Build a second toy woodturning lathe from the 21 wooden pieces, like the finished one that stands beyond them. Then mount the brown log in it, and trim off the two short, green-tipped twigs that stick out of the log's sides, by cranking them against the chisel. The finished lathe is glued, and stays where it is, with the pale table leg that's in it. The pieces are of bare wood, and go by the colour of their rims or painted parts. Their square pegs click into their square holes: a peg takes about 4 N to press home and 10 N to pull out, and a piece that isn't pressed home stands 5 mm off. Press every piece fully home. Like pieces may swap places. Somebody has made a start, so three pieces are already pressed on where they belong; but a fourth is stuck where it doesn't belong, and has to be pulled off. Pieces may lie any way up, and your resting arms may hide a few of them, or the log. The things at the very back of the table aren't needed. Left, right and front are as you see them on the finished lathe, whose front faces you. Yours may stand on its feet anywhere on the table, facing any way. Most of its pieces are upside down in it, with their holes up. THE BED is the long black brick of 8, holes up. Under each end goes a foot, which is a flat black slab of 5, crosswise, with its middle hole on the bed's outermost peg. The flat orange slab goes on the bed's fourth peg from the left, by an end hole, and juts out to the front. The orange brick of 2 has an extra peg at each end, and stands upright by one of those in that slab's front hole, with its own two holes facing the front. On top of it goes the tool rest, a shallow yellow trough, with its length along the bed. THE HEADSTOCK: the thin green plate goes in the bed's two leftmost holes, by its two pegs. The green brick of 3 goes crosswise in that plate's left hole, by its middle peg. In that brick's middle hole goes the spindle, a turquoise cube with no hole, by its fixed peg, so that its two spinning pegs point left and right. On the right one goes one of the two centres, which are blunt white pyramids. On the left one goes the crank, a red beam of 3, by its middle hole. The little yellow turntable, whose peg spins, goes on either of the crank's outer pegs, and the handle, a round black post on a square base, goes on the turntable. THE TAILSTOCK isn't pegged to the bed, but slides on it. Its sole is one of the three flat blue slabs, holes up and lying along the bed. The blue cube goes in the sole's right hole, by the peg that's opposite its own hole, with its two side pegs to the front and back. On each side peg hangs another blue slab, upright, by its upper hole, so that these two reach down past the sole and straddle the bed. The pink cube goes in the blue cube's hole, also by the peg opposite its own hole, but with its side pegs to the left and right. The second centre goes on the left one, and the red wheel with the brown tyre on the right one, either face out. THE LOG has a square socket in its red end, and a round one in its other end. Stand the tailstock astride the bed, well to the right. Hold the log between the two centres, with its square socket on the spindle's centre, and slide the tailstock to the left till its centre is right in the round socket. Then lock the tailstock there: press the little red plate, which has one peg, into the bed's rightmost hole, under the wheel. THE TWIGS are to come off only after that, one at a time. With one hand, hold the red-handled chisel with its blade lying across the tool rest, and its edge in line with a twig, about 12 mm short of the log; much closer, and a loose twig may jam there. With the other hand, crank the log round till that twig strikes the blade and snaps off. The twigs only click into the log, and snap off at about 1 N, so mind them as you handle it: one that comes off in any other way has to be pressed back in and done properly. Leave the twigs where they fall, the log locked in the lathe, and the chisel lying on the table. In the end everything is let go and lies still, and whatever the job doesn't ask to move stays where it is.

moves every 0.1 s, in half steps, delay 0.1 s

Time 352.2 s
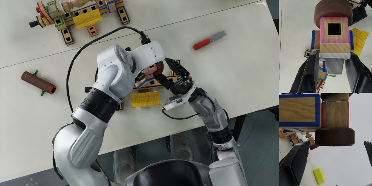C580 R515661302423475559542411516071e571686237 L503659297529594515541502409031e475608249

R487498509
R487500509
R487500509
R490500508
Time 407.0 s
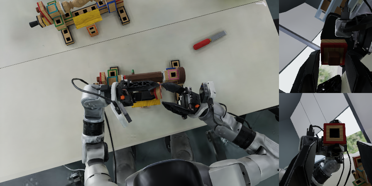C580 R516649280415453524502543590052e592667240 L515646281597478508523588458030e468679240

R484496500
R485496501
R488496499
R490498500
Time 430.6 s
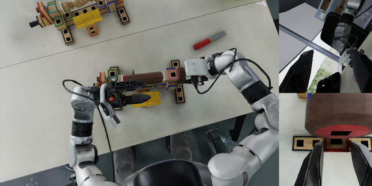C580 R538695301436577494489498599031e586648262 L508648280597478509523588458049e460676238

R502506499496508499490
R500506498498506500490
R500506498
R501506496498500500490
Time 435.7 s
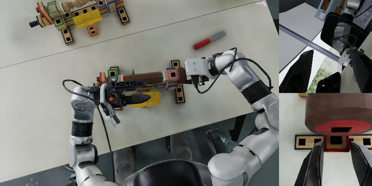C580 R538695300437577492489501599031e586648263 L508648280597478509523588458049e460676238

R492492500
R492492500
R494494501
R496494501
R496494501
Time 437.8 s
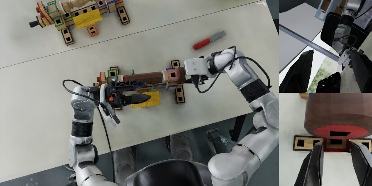C580 R538695301436576492486499599031e586649263 L508648280597478509523588458049e460676238

R500506498498514500490
R499506498498512500490
R499506496499508498490
R501506494499506498490
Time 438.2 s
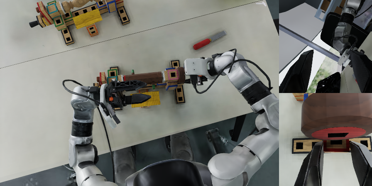C580 R537695301435576496493499600031e587648262 L508648280597478509523588458049e460676238

R502508492499502498490
R504508491498496500490
R504508493498492500490
R505508497498488500490
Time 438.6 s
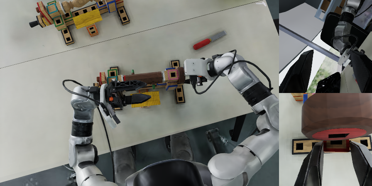C580 R537695301435576496493499600031e587648262 L508648280597478509523588458049e460676238

R504508499499490498490
R504508499499494496490
R505508497
R505508497
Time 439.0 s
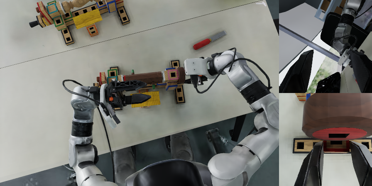C580 R537695301435576493489499599031e586649263 L508648280597478509523588458049e460676238

R505506497
R505506497
R505506497
R505506497
R505506497
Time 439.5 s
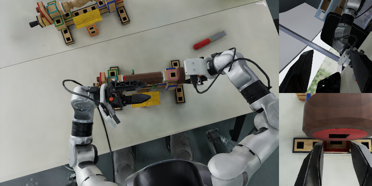C580 R537695301436576493488499599031e586649263 L508648280597478509523588458049e460676238

R504506499
R505506497
R505504497
R507504498
R507502498
R507502498496502499490
R504500499
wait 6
R500500500
hold
hold
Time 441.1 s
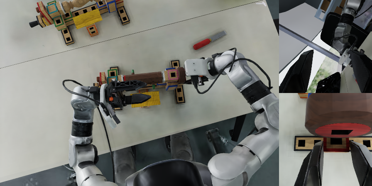C580 R538695300436577492488500599031e586649263 L508648280597478509523588458049e460676238

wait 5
R498500500
hold
hold
R498498500
R498498501
hold
hold
hold
hold
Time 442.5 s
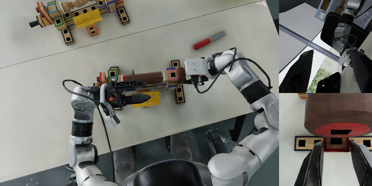C580 R538695300436577492488501599031e586649263 L508648280597478509523588458049e460676238

hold
R500496502
R500492500
R498492500
R498492501
R496494501
R496494501
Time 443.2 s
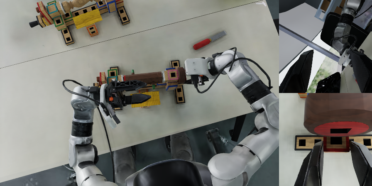C580 R538695300437577492489502599031e586648263 L508648280597478509523588458049e460676238

R496494501
R496494501
R498494501
R497494503
R499496504
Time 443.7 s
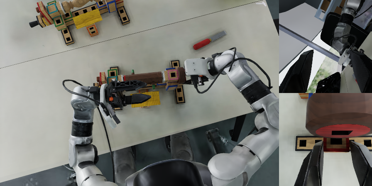C580 R538695300437577491488502599031e586648263 L508648280597478509523588458049e460676238

R499496504
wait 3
R500500502
R500502502504500501490
R500504500504494501490
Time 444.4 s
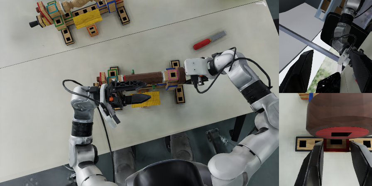C580 R537694300436577492488500599031e586648263 L508648280597478509523588458049e460676238

R501506496502488500490
R505508497500486500490
R506508499500488498490
R503506503500494498490
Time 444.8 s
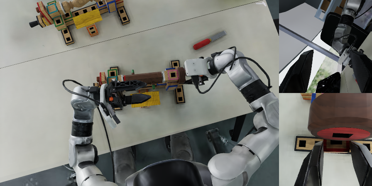C580 R537694300435575489482499598031e585649263 L508648280597478509523588458049e460676238

R501506504
R500508502499504498490
R498508500499508498490
R499506498499514496490
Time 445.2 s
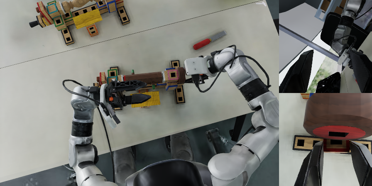C580 R537694301435576489483499599031e585649264 L508648280597478509523588458049e460676238

R496506493499516498490
R496506489498514500490
R498506489498514500490
R502506490496510499490
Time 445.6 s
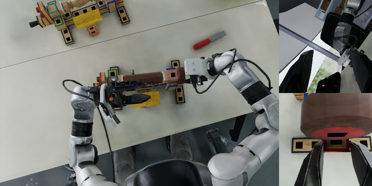C580 R537695301436576497493498600031e587648262 L508648280597478509523588458049e460676238

R504506491496506499490
R505506495498498500490
R507506498498494500490
R502506500498490500490
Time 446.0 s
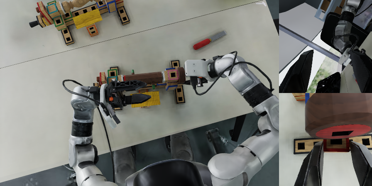C580 R537695300435576496493499600031e587648261 L508648280597478509523588458049e460676238

R500506502500486498490
R500506500500488498490
R502506499500494498490
R503506497
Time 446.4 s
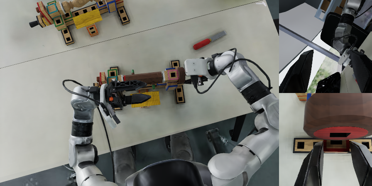C580 R537695301435575493488499599031e586649262 L508648280597478509523588458049e460676238

R503506497
R502506499
R502506499
R502506499
R502506499
R502506499
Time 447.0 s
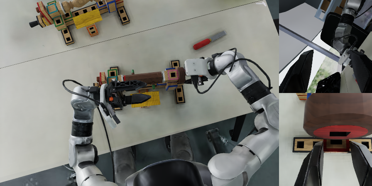C580 R537695301435575493488499599031e586649263 L508648280597478509523588458049e460676238

R502506499
R502506499
R502504499
R501504496497500497490
R501502496
R503502497
R503502497499502498490
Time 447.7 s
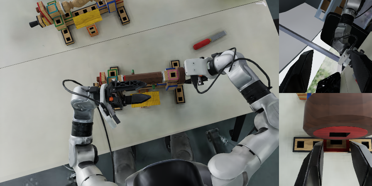C580 R537695301435576493488499599031e586649263 L508648280597478509523588458049e460676238

hold
R503502497
hold
hold
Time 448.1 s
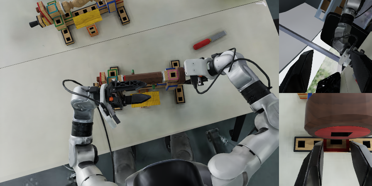C580 R537695300436577492488500599031e586649263 L508648280597478509523588458049e460676238

hold
R502500500
hold
R502498500
hold
hold
R502498500
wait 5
R500500502502498500490
R500498502
hold
hold
hold
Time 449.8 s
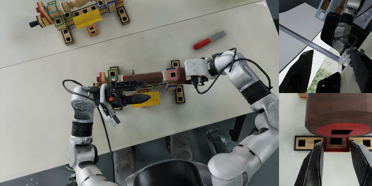C580 R538695300437577492488500599031e586648263 L508648280597478509523588458049e460676238

hold
hold
hold
hold
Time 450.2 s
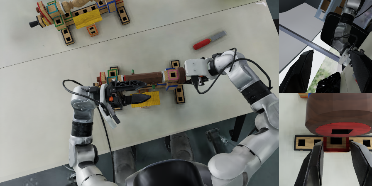C580 R538695300437577492488500599031e586648263 L508648280597478509523588458049e460676238

R498496500
R500492500
R498492501
R498494501
R495494503
R495494503
R496496501
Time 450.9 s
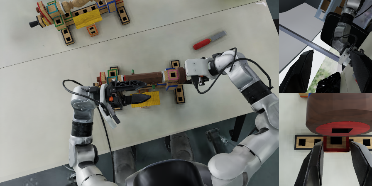C580 R538695300437577492488500599031e586648263 L508648280597478509523588458049e460676238

R498496501
R498496501
R498496501
R498496501
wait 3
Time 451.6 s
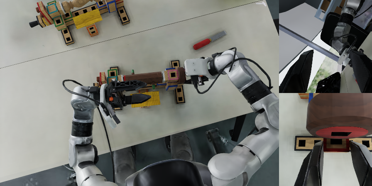C580 R538694300437577492488500599031e586648263 L508648280597478509523588458049e460676238

hold
R500502500
R498502500501500502490
R501506502501496502490
R504508501500490502490
R503508503498488500490
R500506502500488498490
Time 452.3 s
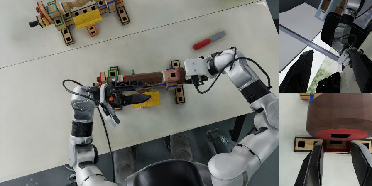C580 R537694301435575490483499599031e586649263 L508648280597478509523588458049e460676238

R500506500500494498490
R499508496
R499508494499506498490
R500508492499510498490
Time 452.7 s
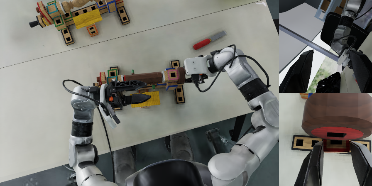C580 R537694301436576490482498598031e585649264 L508648280597478509523588458049e460676238

R502506490496514499490
R502504490496516501490
R504504493498516501490
R505504497498514501490
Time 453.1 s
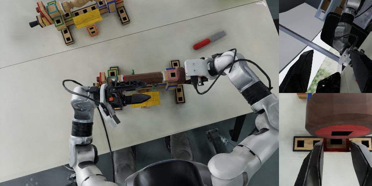C580 R538695300436577496491498600031e587648262 L508648280597478509523588458049e460676238

R502504500498510501490
R501504502498506500490
R499504504498500500490
R497504503498496500490
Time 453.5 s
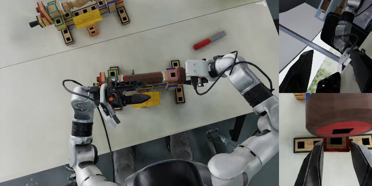C580 R537695300435576497494499600031e587648261 L508648280597478509523588458049e460676238

R500506502500490500490
R501506496500486498490
R503506495500490498490
R503506497
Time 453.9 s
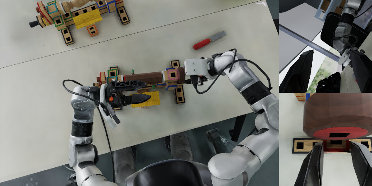C580 R537695301435576494489499599031e586649262 L508648280597478509523588458049e460676238

R502506499
R502506499
R503506497
R502506499
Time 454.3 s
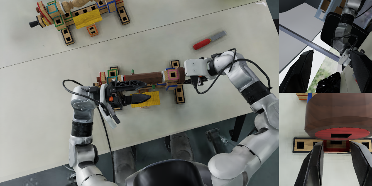C580 R537695300435576493488498599031e586649262 L508648280597478509523588458049e460676238

R502506499
hold
hold
hold
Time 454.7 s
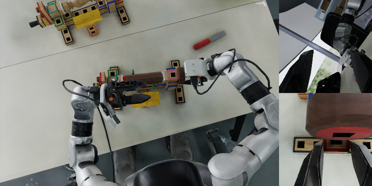C580 R537695300435576493487499599031e586649262 L508648280597478509523588458049e460676238

hold
R504502501
R504502501
R504504499499500498490
R504504499
R504504499
R504504499
R504502499
R504502501
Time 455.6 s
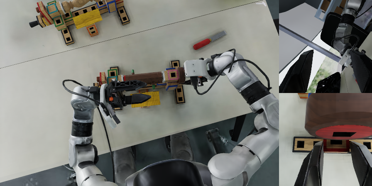C580 R537696300435576492487499599031e586649262 L508648280597478509523588458049e460676238

hold
hold
hold
hold
